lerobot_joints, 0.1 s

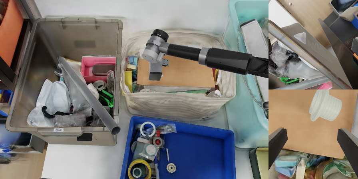R joints 4 95 -23 -63 -89 -65 -22, 633 -83 180, 24 1 -97, -97 -3 -24, 50. L joints 17 49 -52 -105 93 -133 -16, 357 436 380, -2 1 -100, 65 76 -1, 82. Camera 86 -47 998, 47 4 -88, 8 -100 0
{"right_j1.pos": 3.7, "right_j2.pos": 95.1, "right_j3.pos": -23.2, "right_j4.pos": -62.6, "right_j5.pos": -88.9, "right_j6.pos": -65.0, "right_j7.pos": -22.3, "right_grip.pos": 61, "left_j1.pos": 17.3, "left_j2.pos": 49.3, "left_j3.pos": -51.7, "left_j4.pos": -104.5, "left_j5.pos": 93.5, "left_j6.pos": -132.6, "left_j7.pos": -16.0, "left_grip.pos": 100}

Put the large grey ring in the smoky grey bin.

{"right_j1.pos": 7.8, "right_j2.pos": 92.6, "right_j3.pos": -22.4, "right_j4.pos": -68.4, "right_j5.pos": -87.8, "right_j6.pos": -66.0, "right_j7.pos": -21.4, "right_grip.pos": 61, "left_j1.pos": 17.3, "left_j2.pos": 49.3, "left_j3.pos": -51.7, "left_j4.pos": -104.5, "left_j5.pos": 93.5, "left_j6.pos": -132.6, "left_j7.pos": -16.0, "left_grip.pos": 100}
